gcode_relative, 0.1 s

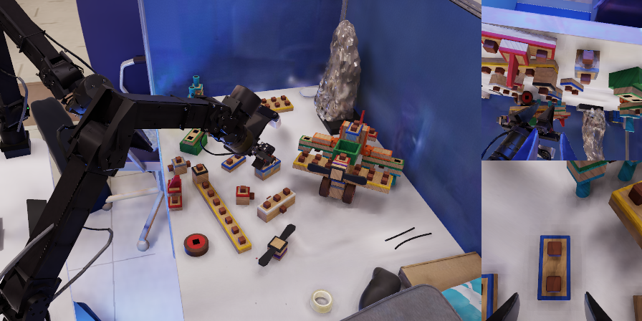R 542 -59 65, 57 21 -79, 35 -94 0, 51. L 297 25 119, 70 -20 -69, 15 98 -13, 20. Camera 161 -819 740, 31 71 -63, 92 -40 0

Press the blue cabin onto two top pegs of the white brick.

T1 G91 G1 X0.0 Y0.0 Z0.0 A0.0 B0.0 C0.0 S51.3
T2 G91 G1 X0.0 Y0.0 Z0.0 A0.0 B0.0 C0.0 S20.4
